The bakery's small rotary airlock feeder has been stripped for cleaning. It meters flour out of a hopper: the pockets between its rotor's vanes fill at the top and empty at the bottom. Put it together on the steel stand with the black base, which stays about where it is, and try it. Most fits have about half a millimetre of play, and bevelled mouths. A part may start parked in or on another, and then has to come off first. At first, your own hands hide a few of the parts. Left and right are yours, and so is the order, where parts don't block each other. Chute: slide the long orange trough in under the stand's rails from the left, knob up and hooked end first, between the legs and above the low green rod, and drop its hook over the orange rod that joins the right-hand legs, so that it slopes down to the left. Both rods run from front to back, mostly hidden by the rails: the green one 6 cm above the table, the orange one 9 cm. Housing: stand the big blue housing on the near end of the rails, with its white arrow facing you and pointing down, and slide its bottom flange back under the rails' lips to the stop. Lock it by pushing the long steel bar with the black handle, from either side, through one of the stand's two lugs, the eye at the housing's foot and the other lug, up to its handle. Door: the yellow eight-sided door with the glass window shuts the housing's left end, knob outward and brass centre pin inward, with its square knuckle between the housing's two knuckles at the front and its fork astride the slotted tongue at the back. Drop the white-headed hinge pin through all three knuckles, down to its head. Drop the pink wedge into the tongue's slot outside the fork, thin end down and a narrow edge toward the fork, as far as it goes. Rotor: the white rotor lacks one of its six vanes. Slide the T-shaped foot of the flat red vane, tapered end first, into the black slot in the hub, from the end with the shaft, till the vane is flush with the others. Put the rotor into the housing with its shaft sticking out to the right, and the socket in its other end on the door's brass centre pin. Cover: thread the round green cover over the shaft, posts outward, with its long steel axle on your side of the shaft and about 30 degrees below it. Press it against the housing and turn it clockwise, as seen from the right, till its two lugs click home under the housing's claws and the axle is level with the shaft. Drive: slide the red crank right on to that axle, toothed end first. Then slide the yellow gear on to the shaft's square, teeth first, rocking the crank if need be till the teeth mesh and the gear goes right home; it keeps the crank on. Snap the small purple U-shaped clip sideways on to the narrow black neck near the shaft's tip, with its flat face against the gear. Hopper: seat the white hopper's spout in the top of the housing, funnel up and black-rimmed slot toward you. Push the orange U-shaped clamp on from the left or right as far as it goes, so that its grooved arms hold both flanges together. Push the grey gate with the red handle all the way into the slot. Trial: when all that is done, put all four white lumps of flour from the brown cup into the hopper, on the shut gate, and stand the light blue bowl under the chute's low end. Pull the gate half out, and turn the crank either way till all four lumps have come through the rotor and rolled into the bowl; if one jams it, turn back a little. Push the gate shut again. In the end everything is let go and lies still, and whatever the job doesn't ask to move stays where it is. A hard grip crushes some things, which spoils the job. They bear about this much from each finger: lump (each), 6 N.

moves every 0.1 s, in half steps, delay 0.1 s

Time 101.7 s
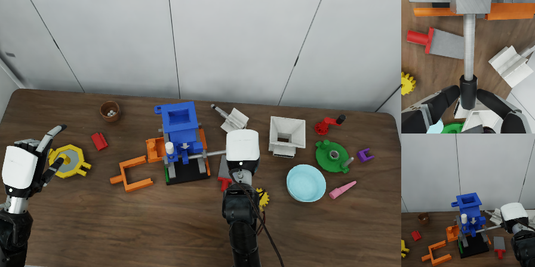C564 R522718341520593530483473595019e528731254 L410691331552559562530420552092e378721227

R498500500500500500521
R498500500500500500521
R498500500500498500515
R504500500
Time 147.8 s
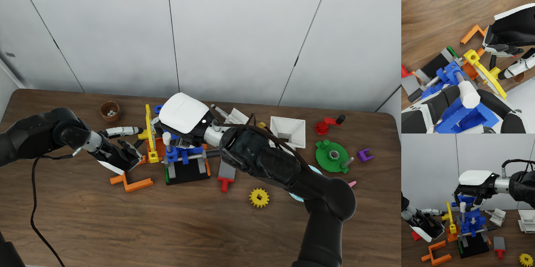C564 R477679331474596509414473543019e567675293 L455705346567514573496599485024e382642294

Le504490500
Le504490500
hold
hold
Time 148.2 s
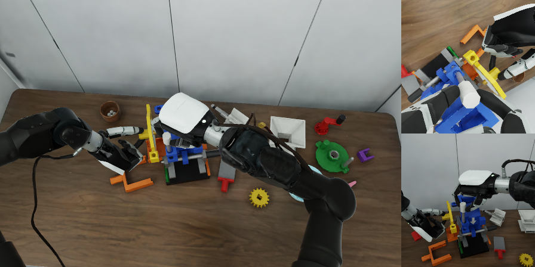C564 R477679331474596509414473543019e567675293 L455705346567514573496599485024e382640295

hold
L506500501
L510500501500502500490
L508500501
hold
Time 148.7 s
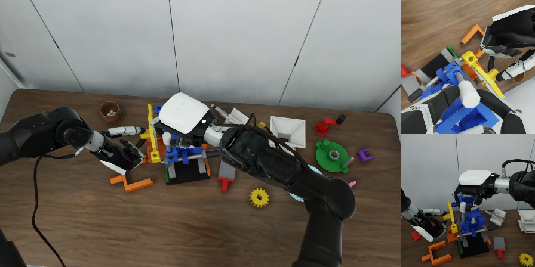C564 R477679331474596509414473543019e567675293 L457705346567514573496599485024e383640295

hold
hold
L500498502
L502498504502500500490
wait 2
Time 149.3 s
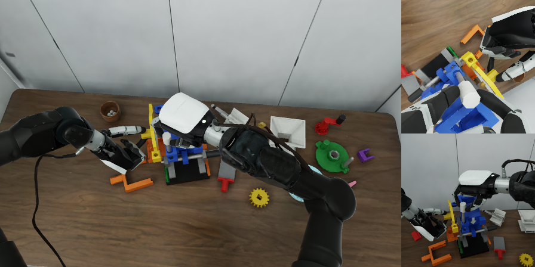C564 R477679331474596509414473543019e567675293 L457705346567514573496599485024e384640295

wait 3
L500502502
hold
Le504492502
Le504492502
hold
hold
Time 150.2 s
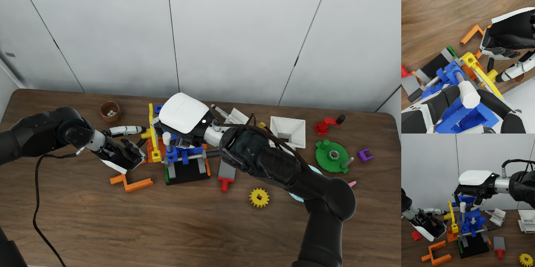C564 R477679331474596509414473543019e567675293 L457705347567513573496599486024e384640296

hold
L502498500
L504500500
L506500499
L506502499
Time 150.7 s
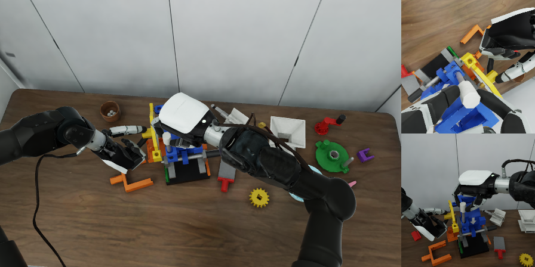C564 R477679331474596509414473543019e567675293 L458705347567513573496599486024e385639296

L506502501e514482505
L506500501e516478505
L506500501
L504500502
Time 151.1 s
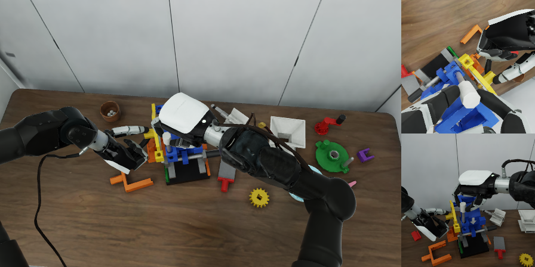C564 R477679331474596509414473543019e567675293 L459705347567513573497599485024e386637297

L506500501
L506500501
L502500502
Le508490501
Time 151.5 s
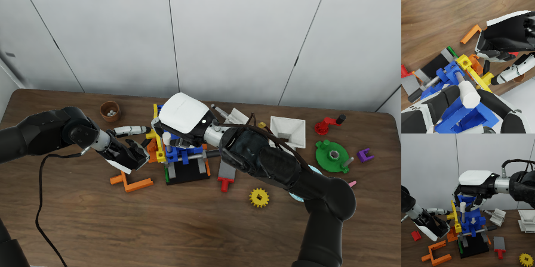C564 R477679331474596509414473543019e567675293 L460705347568513572496599485024e388637297

Le506490501
hold
hold
hold
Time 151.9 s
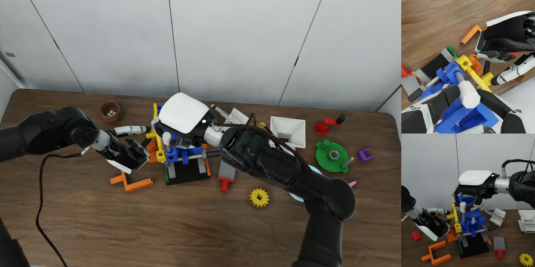C564 R477679331474596509414473543019e567675293 L460705347567513573496599485024e388636297

L506500501
L512500503
L516500505
L518498504
L516498505
L516498505e521486508
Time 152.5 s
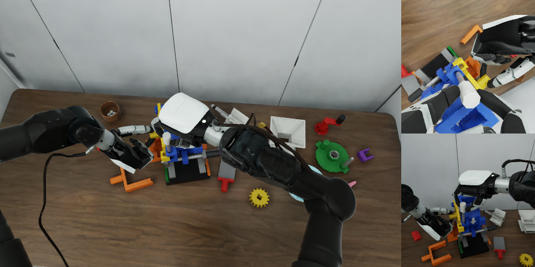C564 R477679331474596509414473543019e567675293 L463705347568513572496599485024e391636299

L517500507e523486508
L516498505
L516500503
L514500505
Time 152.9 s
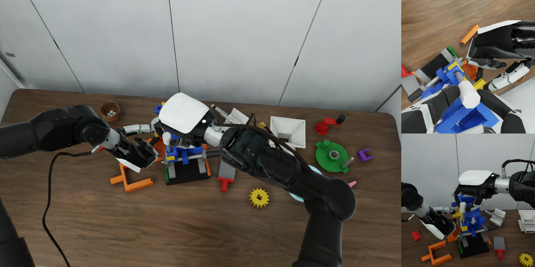C564 R477679331474596509414473543019e567675293 L466705348568513573496599485024e394634300

L510498503
L510498501
L510498501
L510498501
L510498501
L510498501
L510498501
L510498501
L510498501
L510498501
L510498501
L510498501
L510498501
R502502498502500500490 L510498501
R502506496504500498490 L510498501
R504508498 L510498501
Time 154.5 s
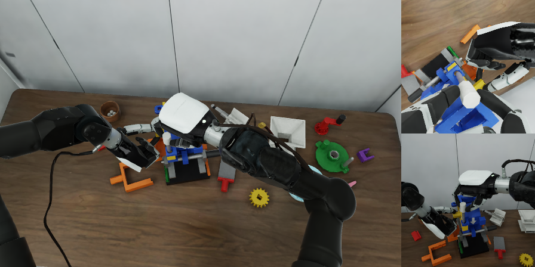C564 R477679331474596510414472543019e567676293 L467705348567514573496599485024e394634300

R502510498504500498490e492522497 L510498501
R502514498e490530497 L510498501
R500516498 L510500501
R502514500 L510498501
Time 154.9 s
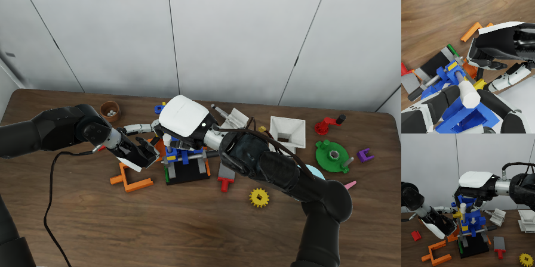C564 R477680331475596513414472542019e566679292 L467705348567514573496599485024e394634300

R500516500 L510498501
R500520500e488532495 L510498501
R500524500e483540491 L510498501
R500528500 L510498501
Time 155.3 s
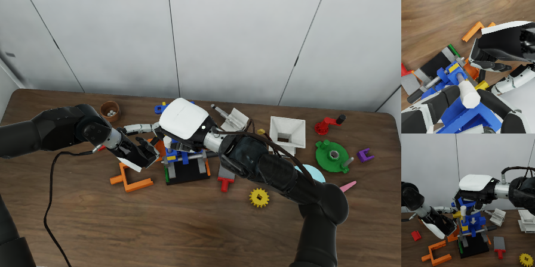C564 R477683331476596513413473542019e565682291 L467705348567514573496599485024e395634300

R500528500 L510500501
R500524500 L510498501
R500522500 L510498501
R500516500e485528493 L510498501
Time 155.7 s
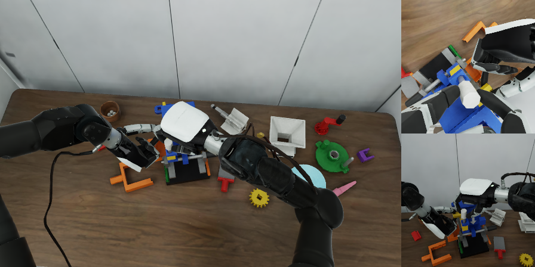C564 R477687331475596513414472542019e564687290 L467705348567514573496599485024e395634300

R500522500e483532491 L510498499
R500526500 L510498499
R500528500 L510498499
R500532502 L510498501
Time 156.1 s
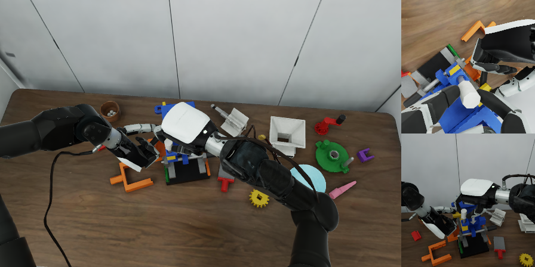C564 R477687331473595514414470541019e563691289 L466705348567514573496599485024e395634300

R500538500496502496490 L510498501
R500540500496502494490e487528491 L510498499
R500540500494502495490e487526491 L510498499
R500538500492502495490 L510498499
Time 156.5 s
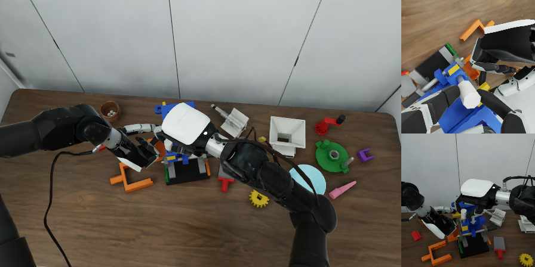C564 R477687331473595516414468541019e563692288 L466705348567514573496599485024e395634300

R500538500492502495490 L510498499
R500538500492502495490 L510498499
R500538500492502495490 L510498499
R500538500491500493490 L510498499
R500538500491500493490 L510498501
R500536500492502495490 L510498501
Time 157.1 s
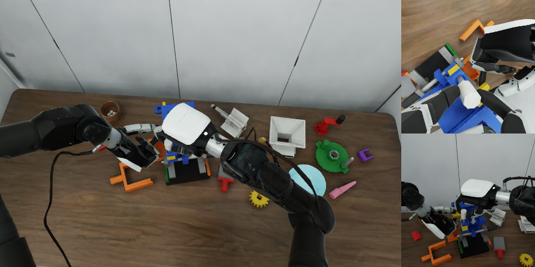C564 R477687331472595516414468541019e562693288 L466705348567514573496599485024e395634300

R500536500492502495490 L510498499
R500536500492502495490 L510498499
R500536500492502495490 L510498499
R500536500492502495490 L510498499
R500536500492502495490 L510498499
R500536500494502495490 L510498499
R500536500494502495490 L510498499
R502536500492502495490 L510498499
R502534500492502495490 L510498501
R500516500492500495490 L510498501
R500496500492500495490 L510498499
R502498500494502495490 L510498499
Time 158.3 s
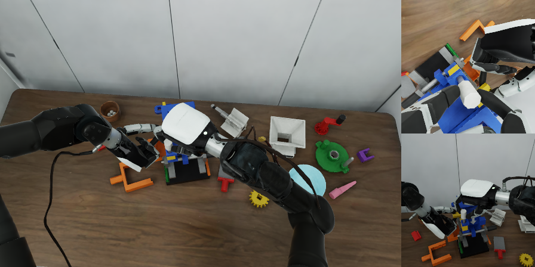C564 R477687331473595515414469541019e562693288 L466705348567514573496599485024e395634300

L510498499
L510498501
L510500501
R502504500 L510498501
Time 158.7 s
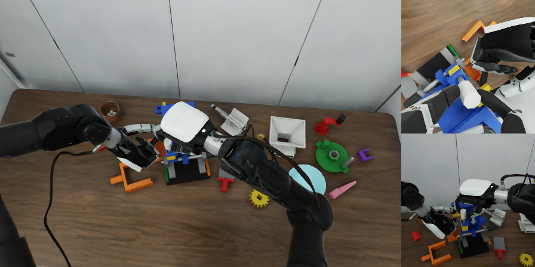C564 R477687331475596513414471542019e561692289 L467705348567514573496599485024e395634300

R502504500 L510498501
L508498501
L510500499
L510500501
L510498501
L510498499
L510498501
L510500501
L510498501502500498509
L512498501
L514498501
L514498501
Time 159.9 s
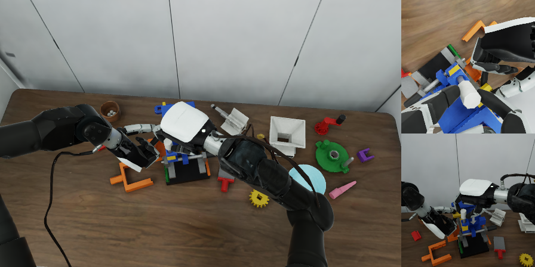C564 R477687331475596513414472542019e561691289 L467705348567514573495599485024e395634300

L514498503502502498526
L514498501502502498526e514494505
L510500499500500500512
L496506496498500502505
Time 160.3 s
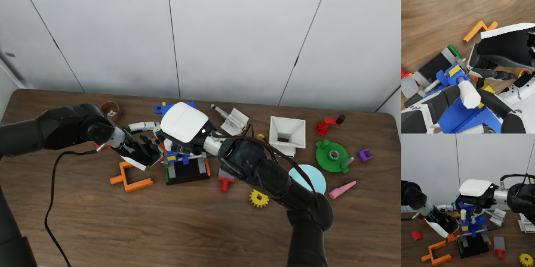C564 R477688331475596513414472542019e561691289 L470704349568511573498599487036e396634301

L492508499
L494506501
L498504498
L483504489
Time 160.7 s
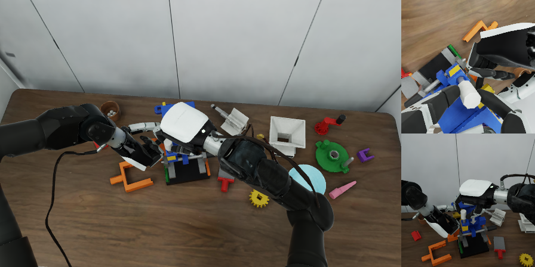C564 R477688331475596513414472542019e561691289 L470704349568512572497599486037e396633301

L470502480
L466502479
L479500488
L485500491
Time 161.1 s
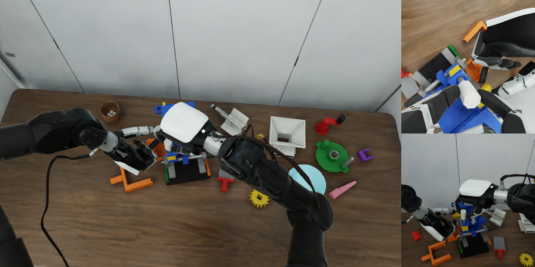C564 R477688331475596513414472542019e561692289 L465705346567513573497599485037e393633299

L485500491
L483500489
L483500489
L485500491e495488492
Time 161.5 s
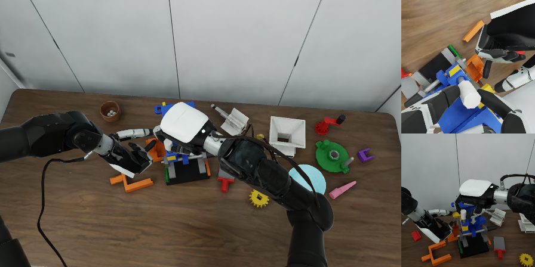C564 R477688331475596513414472543019e561692289 L462705344567513573497599485037e390632297

L487500493e495488492
L487498493
L492496495
L496496498
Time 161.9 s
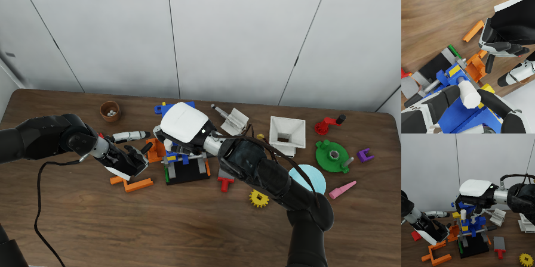C564 R477688331475596513414472543019e561692289 L459705342567513573497599485037e389631296

hold
hold
hold
hold
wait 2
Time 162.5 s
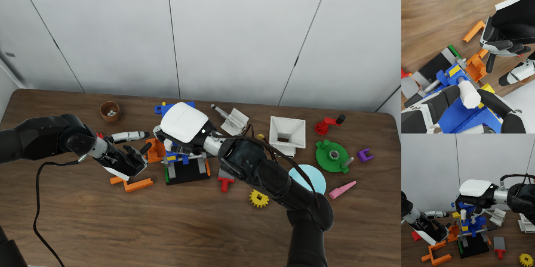C564 R477688331475596513414472542019e561692289 L459705342568513573497599486037e388631296

hold
hold
R500500500500500500518
R500500500500500500518
R500500500500500500513
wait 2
